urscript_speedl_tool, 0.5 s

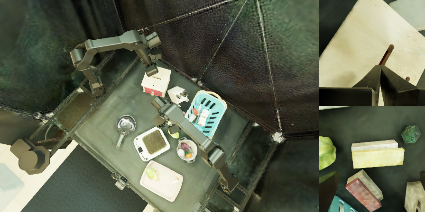R 58 885 175, 4 99 13, -38 -10 92, 86. L -28 814 433, 37 90 -23, 24 -34 -91, 0. Camera 971, 0 96 26, 100 0 0

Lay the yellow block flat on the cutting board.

speedl(in_tool([0.001, 0.003, 0.105, 0.00, 0.00, 0.02]), a=5) # right
rq_move(2) # right
speedl(in_tool([0.000, 0.000, 0.000, 0.00, 0.00, 0.00]), a=5) # left
rq_move(255) # left
